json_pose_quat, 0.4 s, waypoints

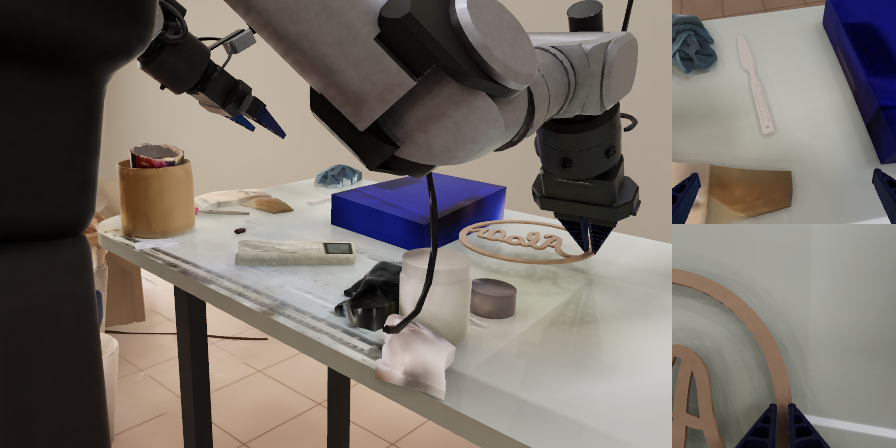R 581 -298 34, 61 11 -79, 18 -98 0, 9. L 443 214 149, 81 -12 -57, -15 -99 0, 103. Camera -214 -641 283, 67 69 -27, 72 -69 1
{"right": {"position": [0.581, -0.298, 0.034], "rotation": [0.030, -0.941, -0.083, -0.326], "gripper": 0.009}, "left": {"position": [0.443, 0.214, 0.149], "rotation": [0.035, 0.883, -0.069, 0.464], "gripper": 0.103}}

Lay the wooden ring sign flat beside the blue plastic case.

{"right": {"position": [0.581, -0.299, 0.018], "rotation": [0.031, -0.942, -0.084, -0.324], "gripper": 0.000}}
